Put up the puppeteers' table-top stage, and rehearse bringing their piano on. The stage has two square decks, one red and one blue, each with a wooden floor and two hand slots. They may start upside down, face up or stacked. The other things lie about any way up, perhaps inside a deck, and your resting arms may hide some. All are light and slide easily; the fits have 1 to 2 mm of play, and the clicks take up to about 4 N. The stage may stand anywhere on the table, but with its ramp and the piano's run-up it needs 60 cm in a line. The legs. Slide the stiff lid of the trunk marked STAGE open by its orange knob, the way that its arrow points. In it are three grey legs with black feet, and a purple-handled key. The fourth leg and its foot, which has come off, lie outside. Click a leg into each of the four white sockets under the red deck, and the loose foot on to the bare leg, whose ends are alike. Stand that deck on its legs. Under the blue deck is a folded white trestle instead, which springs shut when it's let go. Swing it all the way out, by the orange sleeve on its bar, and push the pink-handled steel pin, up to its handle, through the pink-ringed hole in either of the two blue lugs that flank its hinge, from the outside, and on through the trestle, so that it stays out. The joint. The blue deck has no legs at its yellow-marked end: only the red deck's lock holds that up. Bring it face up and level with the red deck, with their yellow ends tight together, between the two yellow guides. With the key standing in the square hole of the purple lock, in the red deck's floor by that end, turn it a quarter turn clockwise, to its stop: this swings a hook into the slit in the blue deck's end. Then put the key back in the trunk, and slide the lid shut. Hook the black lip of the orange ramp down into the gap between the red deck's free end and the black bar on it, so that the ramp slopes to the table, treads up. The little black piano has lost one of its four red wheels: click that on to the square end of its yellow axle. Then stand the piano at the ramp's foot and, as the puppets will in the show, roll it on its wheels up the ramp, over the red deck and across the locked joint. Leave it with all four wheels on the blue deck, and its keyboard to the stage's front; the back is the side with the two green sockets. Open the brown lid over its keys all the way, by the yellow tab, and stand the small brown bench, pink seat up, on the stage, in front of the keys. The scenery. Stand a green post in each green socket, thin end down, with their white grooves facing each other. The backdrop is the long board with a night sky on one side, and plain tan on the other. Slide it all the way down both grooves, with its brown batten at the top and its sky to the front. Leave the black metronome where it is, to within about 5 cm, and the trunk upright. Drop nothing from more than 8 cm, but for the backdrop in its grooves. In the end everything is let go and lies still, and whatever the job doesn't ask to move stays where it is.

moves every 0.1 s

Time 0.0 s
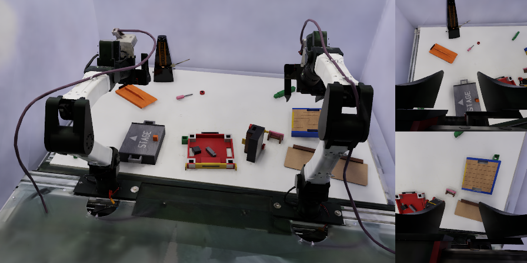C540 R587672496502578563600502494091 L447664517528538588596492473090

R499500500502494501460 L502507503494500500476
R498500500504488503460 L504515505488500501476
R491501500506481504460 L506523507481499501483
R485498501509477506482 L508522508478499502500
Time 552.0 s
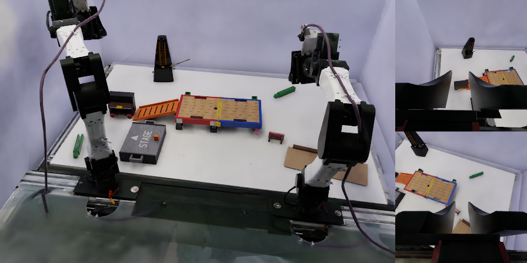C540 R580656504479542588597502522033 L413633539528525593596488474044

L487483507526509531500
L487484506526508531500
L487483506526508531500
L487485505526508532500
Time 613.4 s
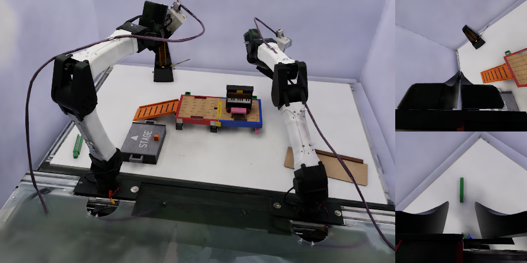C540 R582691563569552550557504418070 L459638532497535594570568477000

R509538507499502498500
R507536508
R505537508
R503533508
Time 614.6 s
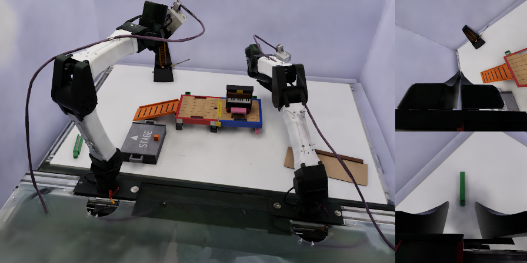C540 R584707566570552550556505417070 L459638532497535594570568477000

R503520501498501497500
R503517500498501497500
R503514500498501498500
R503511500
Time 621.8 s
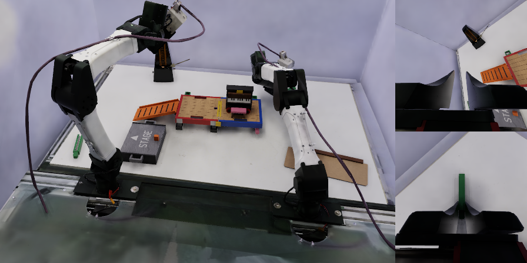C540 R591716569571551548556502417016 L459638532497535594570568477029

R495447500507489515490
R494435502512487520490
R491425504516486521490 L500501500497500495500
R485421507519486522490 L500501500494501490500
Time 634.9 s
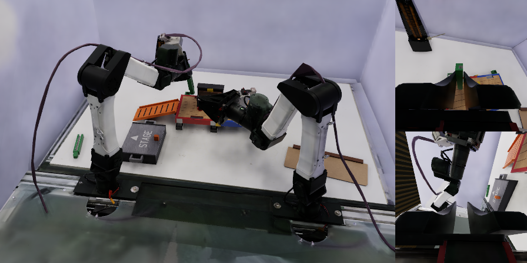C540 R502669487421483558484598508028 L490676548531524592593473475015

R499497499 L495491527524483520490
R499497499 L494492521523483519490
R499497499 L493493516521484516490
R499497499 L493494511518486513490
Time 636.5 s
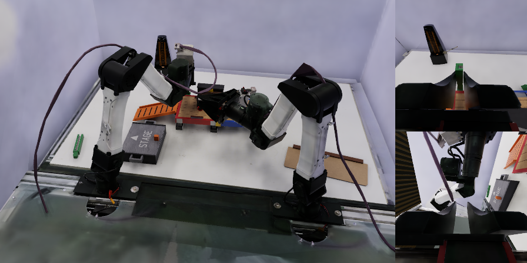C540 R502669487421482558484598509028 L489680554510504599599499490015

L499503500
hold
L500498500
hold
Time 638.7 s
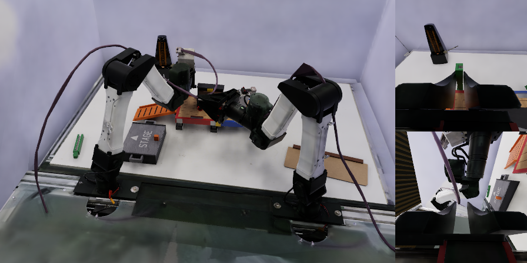C540 R502668487421482558484598509028 L489682554509501600600501491015

L500504500
L500504500
L500505500
L500506500
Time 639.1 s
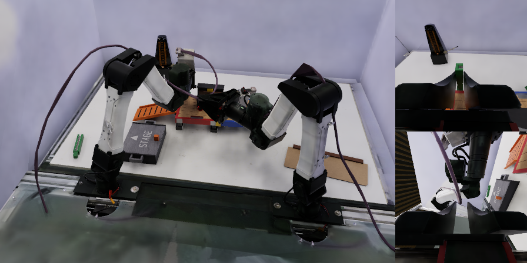C540 R502668487421482558484598509028 L489682554509500600600500491015

L500506500
L499506500
L499506500
L499506500
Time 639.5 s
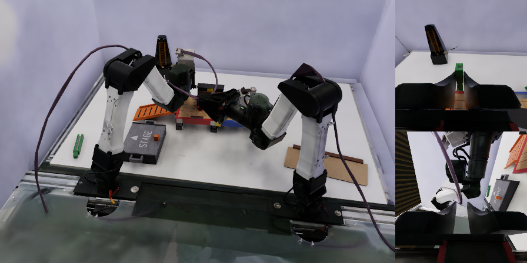C540 R502668487421482558484598509028 L489682554509499600600500491015

L500506499
L500506499
L500506499
L500506500
L500506500
L500505499
L500505499
L500505499
L500505500
L500505500
L500505499
L500505499
L500501500499500500490
L499497500
L499495499
L500494498
L500494498
L499494499
L499494499
L499494499
L500494499
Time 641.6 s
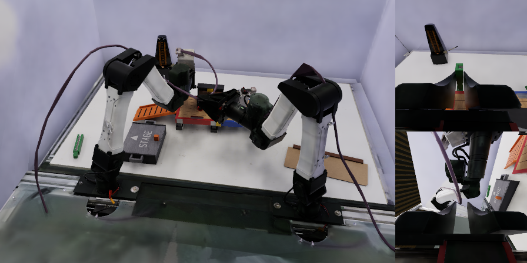C540 R502668487421482558484598509028 L489682554509500600600500491016

L500495499
L500495500
L500495500
L500495501
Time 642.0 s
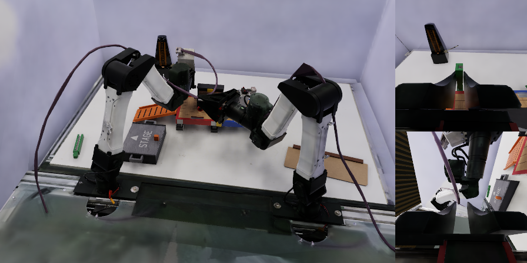C540 R502668487421482558484598509028 L489682553509501600600501491016

L501495500
L501495500
L501495500
L500495501
L500495501
L500496499
L500497497501499499490
L500497497
L499497498
L499497498
L499497498
L499497498
L499497498
L499497498
L500497498
L501498499
L501498499
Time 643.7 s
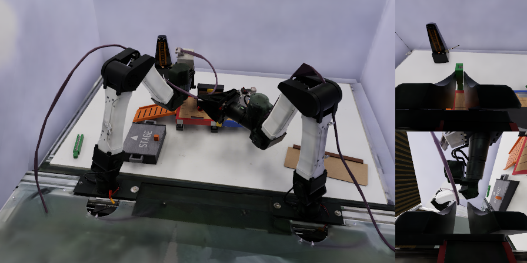C540 R502668487421482558484598509028 L489682553508502600600501492016

L501498500
L501498500
L501498500
L501498500
L501498500
L501498501
L501498501
L501498500
L501497500
L501497500
L501498500
L501498500
L501498500
L500498500
L500498500
L500498501
L500498501
L500498501
L500498501
L500498501
L500498501
L500498500
L500500501
L500502501
L500504501
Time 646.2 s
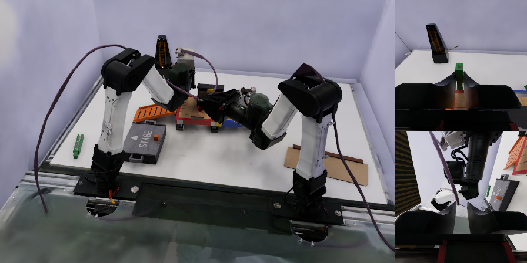C540 R502668487421482558484598509028 L489682553508500600600500492016

L499506501
L499509500
L499511500
L499513500
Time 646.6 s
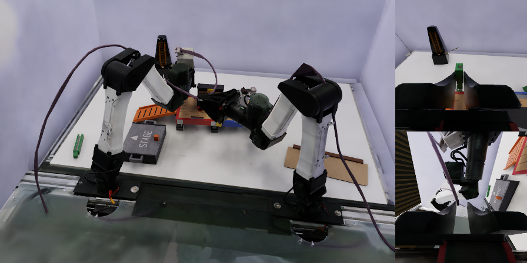C540 R502668487421482558484598509028 L489680553508499600600499492016

L499514500
L499515500
L499515500
L499516500497500502490
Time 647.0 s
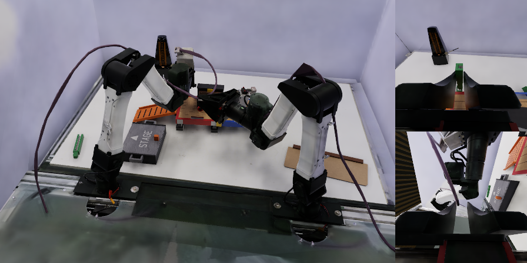C540 R502668487421482558484598509028 L489680553508498600600498492016

L499515500497500502490
L499513500
L499507500
L499506500
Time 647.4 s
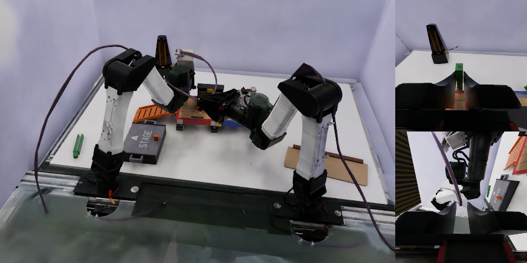C540 R502668487421482558484598509028 L489682553508499600600499492016

L499506500
L499506500
L499506500
L499506500
L500506500
L500506500
L500506500
L500506500
L500506500
L500501500499500500490
L499497501500500500490
L500495500
L501493498499500501490
L501493498
L501494499
L499494500
L499494499
L499494499
L499493499
L499494500
L499494500
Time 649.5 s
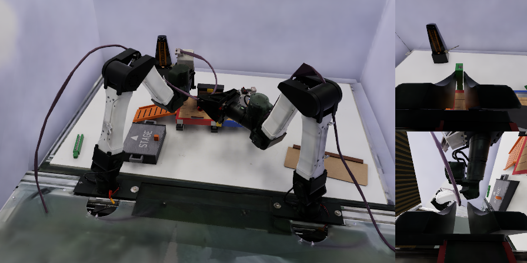C540 R502668487421482558484598509028 L489682552508500600600500492016

L500494500
L500494501
L501494501
L501494501
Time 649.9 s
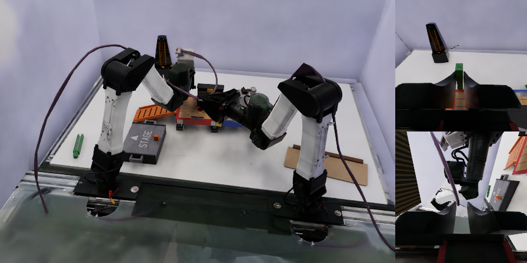C540 R502668487421482558484598509028 L489682552508501600600501492016

L501494501
L501494501
L501496500
L501497500
L501497500
L501497500
L501497500
L501497500
L501497500
L501497500
L501497500
L501497500
L501497500
L500498500
L500498500
hold
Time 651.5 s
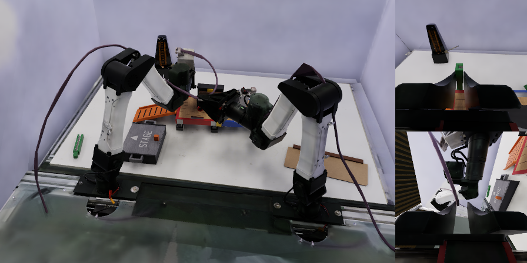C540 R502668487421482558484598509028 L489681552508500600600500492016

hold
hold
L499503500
L499503500
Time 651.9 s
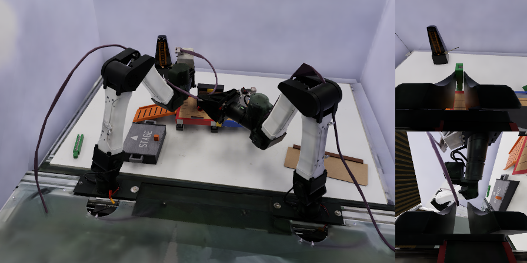C540 R502668487421482558484598509028 L489681552508499600600499492016

L499504500
L499503500
L499503500
L499502500
L499502500
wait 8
L500503500
L500504500
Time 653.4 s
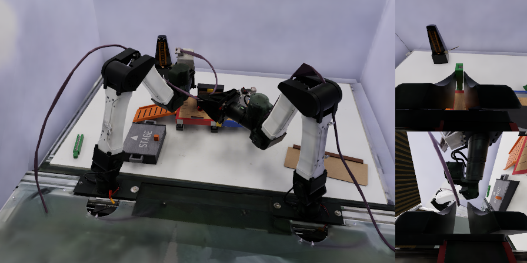C540 R502668487421482558484598509028 L489682552508500600600500492016

L500505500
L500504500
L500503500
L500504500
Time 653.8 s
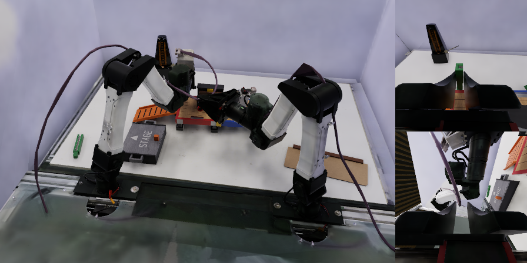C540 R502668487421482558484598509028 L489682552508500600600500492016

L500505500
L500507500
L500507499
L500507499
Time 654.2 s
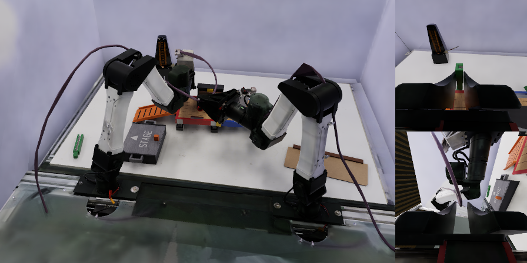C540 R502668487421482558484598509028 L489682552508498600600499492016

L501507499
L501507500
L501507500
L500507500
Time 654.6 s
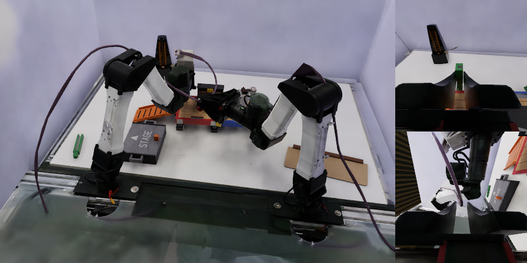C540 R502668487421482558484598509028 L489682553507498600600498493016

L500507499
L500506499
L500506499
L500506499
L500506499
L500506499
L499506500
L499501500
L500497500500500500490
L501495499499500501490
L501494499498501502490
L500494499
L500494500
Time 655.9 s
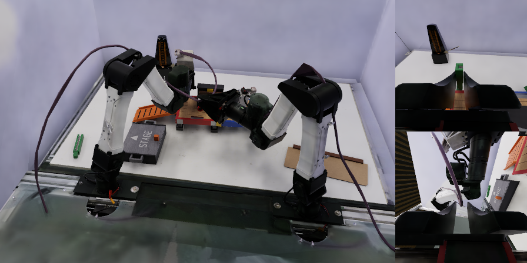C540 R502668487421482558484598509028 L489682552507498600600499493016

L501494499
L501494499
L501494499
L501494500
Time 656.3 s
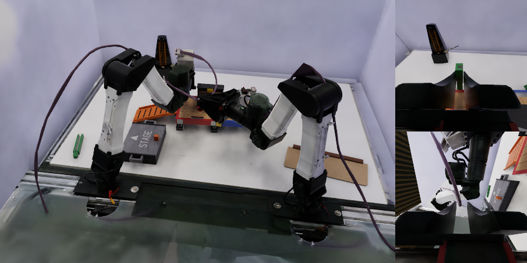C540 R502668487421482558484598509028 L489682552508500600600500492016

L501494500
L500494501
L500494501
L500494501
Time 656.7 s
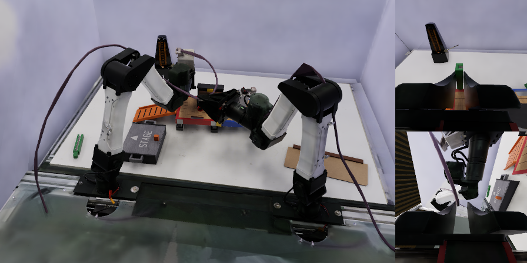C540 R502668487421482558484598509028 L489682552509502600600501491016

L500494501
L500494501
L500494501
L501494501
L500494501504499498490
L500494501506499498490
L500494501506499498490
L500495501505499498490
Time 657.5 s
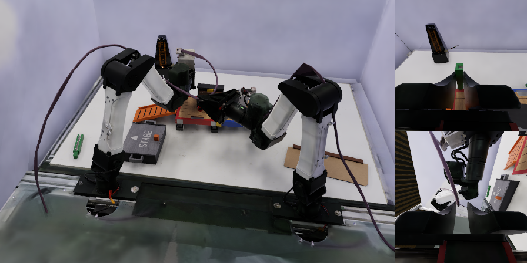C540 R502668487421482558484598509028 L489682552508501600600502491016

L500495501505499497490
L500495501505499497490
L500495501505499496490
L500494501505500496490
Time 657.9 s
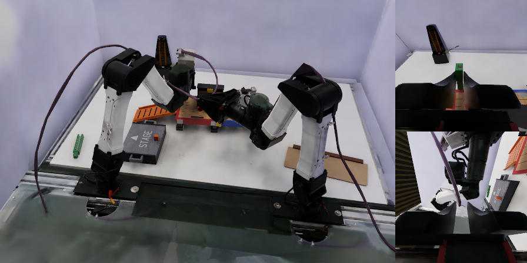C540 R502668487421482558484598509028 L489682552508500600600502492016

L500494500504500497490
L501495499503500498490
L500496499
L500497499
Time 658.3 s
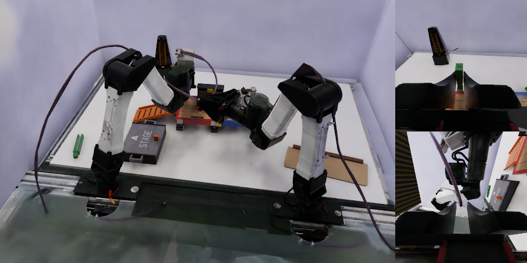C540 R502668487421482558484598509028 L489681553507497600600500493016

hold
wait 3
L501503500
L501504500
L501505500
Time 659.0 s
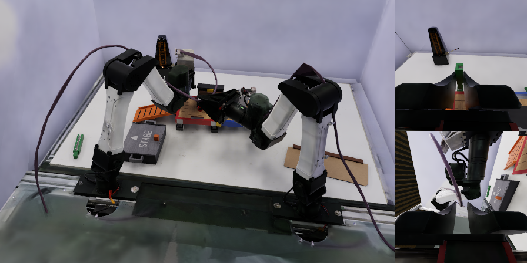C540 R502668487421482558484598509028 L489681552507496600600500493016

L500506500
L500506500
L501505500
L501505500
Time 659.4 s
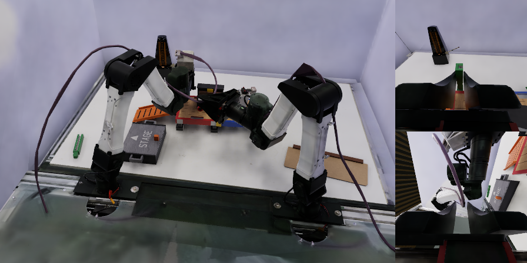C540 R502668487421482558484598509028 L489682552507496600600500493016

L501506500
L500506500
L500505500
L500505500
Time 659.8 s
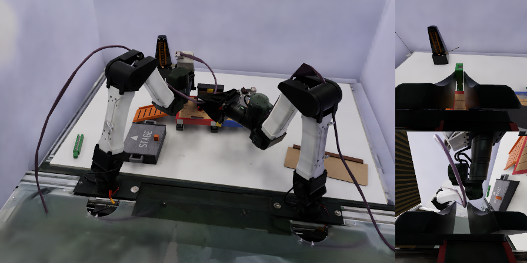C540 R502668487421482558484598509028 L489683553507496600600500493016

L500504500
L500505500
L500504500
L500504500
L500504500
L500503500
L500503500
L500503500
L500503500
L500503500
L500503500
L500503500
L500503500
L500503500
L500502500
L500502500
L500502500
L501506499
L502509499
L502511499499501500490
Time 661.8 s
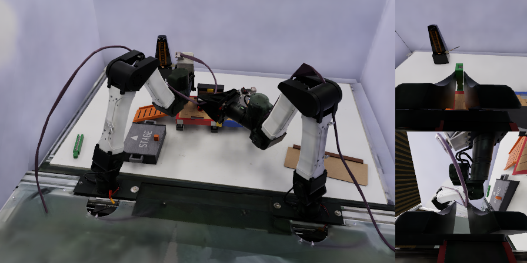C540 R502668487421482558484598509028 L488684553507496600600500493016

L503512499
L504505498
L504503498502501498490
L504502498502501498490
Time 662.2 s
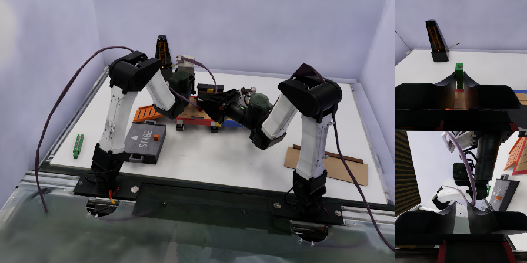C540 R502668487421482558484598509028 L488687553507497600600501493016

L504502498
L504502498
L504502498
L504502498
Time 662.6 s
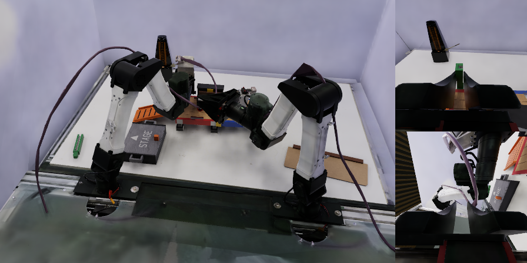C540 R502668487421482558484598509028 L489687553506496600600500494016

L504502498
L504502498
L504502498
L504502498
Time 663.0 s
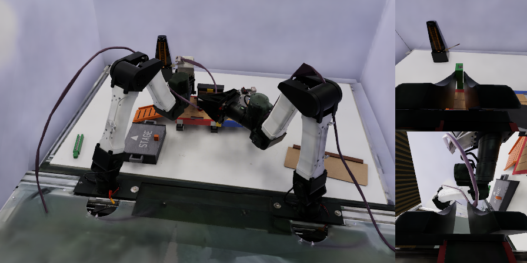C540 R502668487421482558484598509028 L489687553506495600600500494016

L503502498
L503502499
L503502499
L503502499
L503502499
L503502499
L502502499
L502502499
L502502499
L502502499
L502502499
L502502499
L501501500500501500516
L500499500500500500516
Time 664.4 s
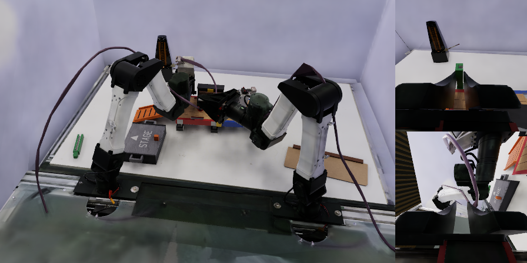C540 R502668487421482558484598509028 L490689552508497600600501492022

L500499500500500500514
L493488505503497498500
L490481508505496497500
L490480508505496496500
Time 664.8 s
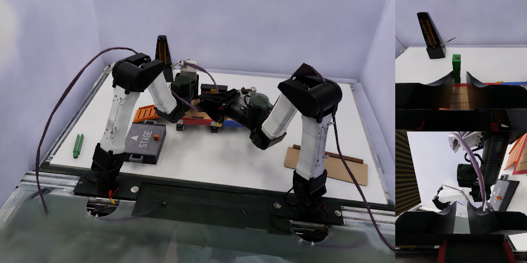C540 R502668487421482558484598509028 L491692551510500599599502490030

L489480501505496496500
L487480495506496496500
L487480494506496496500
L488473494507495495500
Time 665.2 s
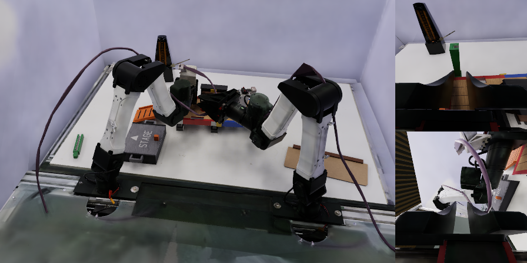C540 R502668487421482558484598509028 L491697547512505599599505488030

L489463496510495493500
L488459496511494493500
L487456497511494492500
L487452499512493491500
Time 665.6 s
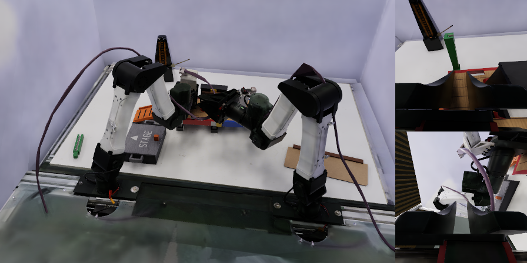C540 R502668487421482558484598509028 L491700543514508599599506486030

L486451500513493491500
L486453499513492491500
L485455501512492491500
L486455504512492491500
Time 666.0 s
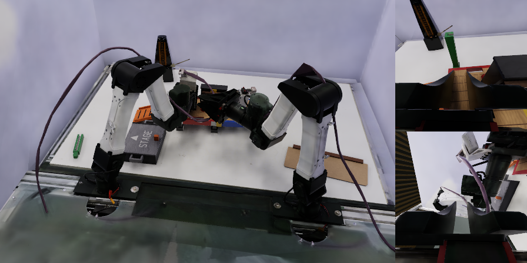C540 R502668487421482558484598509028 L491699541514507599599506485030

L486454507512492491500
L486454508512492491500
L486456508512492491500
L486456508512492491500
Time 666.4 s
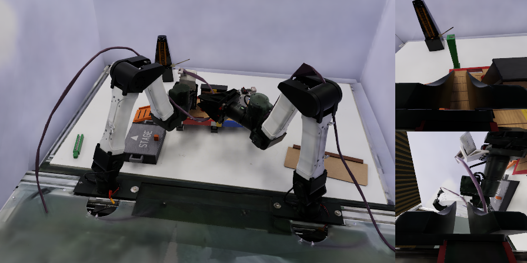C540 R502668487421482558484598509028 L490696541513505599599505487030

L487459507511493492500
L490470506508495495500
L493484505505496498500
L496496504
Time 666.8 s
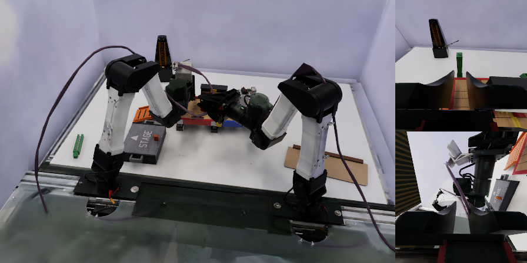C540 R502668487421482558484598509028 L488687542508495600600498492030

L499502502
L502504502
L502505502
L503505502
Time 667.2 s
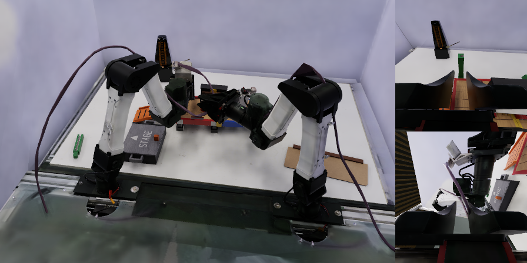C540 R502668487421482558484598509028 L487686542507495600600499493030

L503505502
L503505501
L502506501
L501505500
